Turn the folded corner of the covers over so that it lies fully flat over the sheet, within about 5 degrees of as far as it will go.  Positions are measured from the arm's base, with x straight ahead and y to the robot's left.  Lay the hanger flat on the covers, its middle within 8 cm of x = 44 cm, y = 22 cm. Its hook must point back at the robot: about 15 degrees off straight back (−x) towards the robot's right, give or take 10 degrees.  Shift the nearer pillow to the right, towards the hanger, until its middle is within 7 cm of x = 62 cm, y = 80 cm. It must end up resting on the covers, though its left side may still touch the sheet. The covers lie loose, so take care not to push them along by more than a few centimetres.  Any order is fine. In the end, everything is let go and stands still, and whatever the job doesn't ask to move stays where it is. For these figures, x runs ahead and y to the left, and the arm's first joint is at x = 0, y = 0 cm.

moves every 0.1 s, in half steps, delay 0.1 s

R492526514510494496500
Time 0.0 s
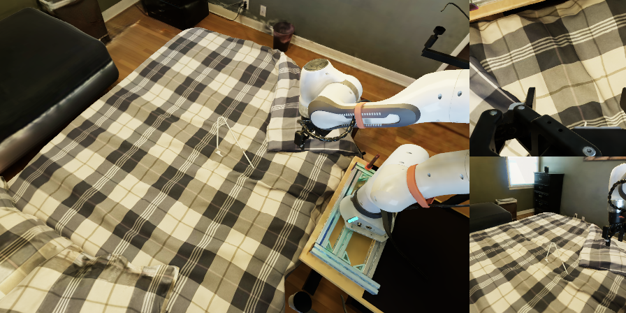C559 R579703385518597485424504435087e653597322

R487550530518490491500
R481572543526486489500
R480588549530484485500
R480594551532484485500
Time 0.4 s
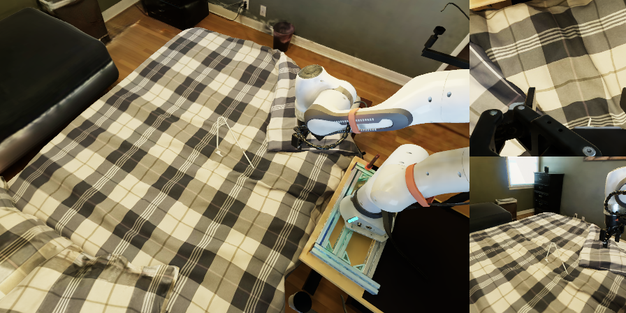C559 R576709389521597493428511432087e649596324

R480592553532484485500
R480590555532484485500
R480590555532484485500
R480588555530486487500
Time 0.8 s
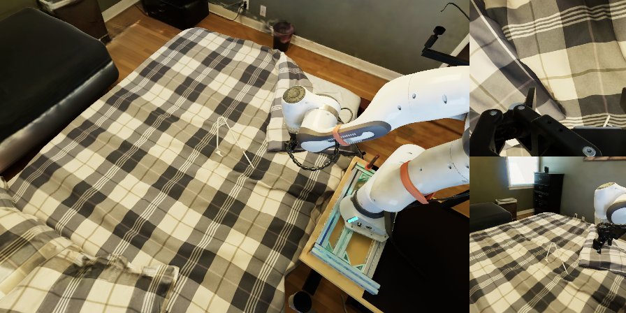C559 R573722396529595511436527428087e638595331

R478590553530486487500
R476590553530486489500
R470586553530486489500
R466588555530484489500
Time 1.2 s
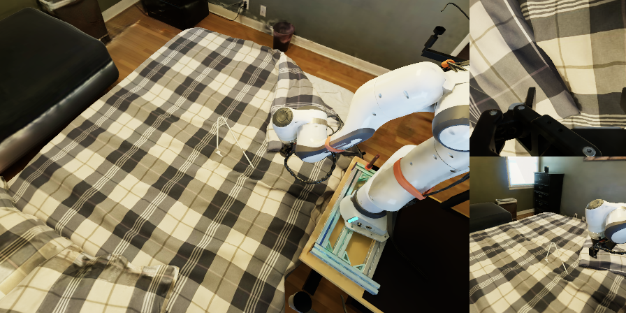C559 R572734403534590528445543428087e626595341

R462590555530484489500
R462590555528486491500
R462592555528486491500
R462592555528486489500
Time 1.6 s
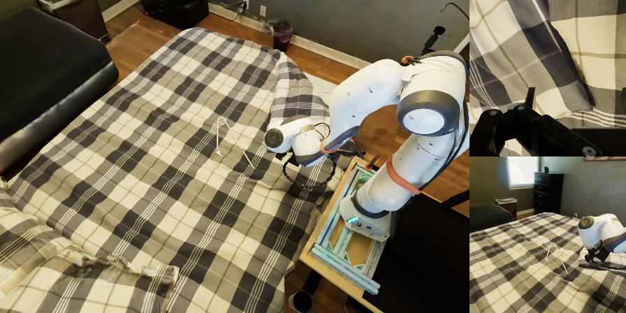C559 R568746410536582544455557431087e613600353

R466588555530486487500
R466588557532486487500
R466588559534484487500
R468582557534486487500
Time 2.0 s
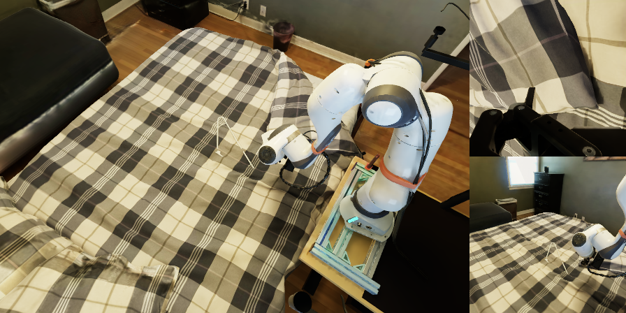C559 R564758416536573557465568436087e599608364

R474562547526490491500
R475554543524492493500
R479542541522492493500
R481534539520492495500
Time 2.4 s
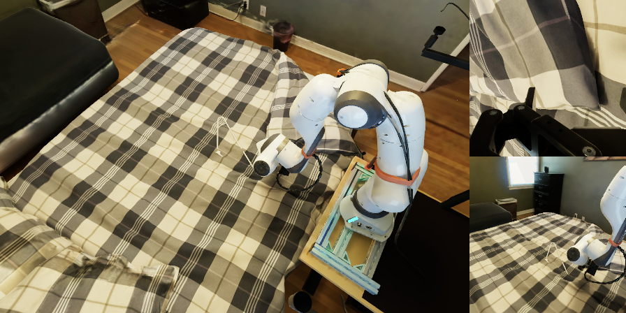C559 R561768422537565567472576442087e588619370

R483530533518492495500
R487524528516492497500
R489518524516494497500
R491514522514494498500
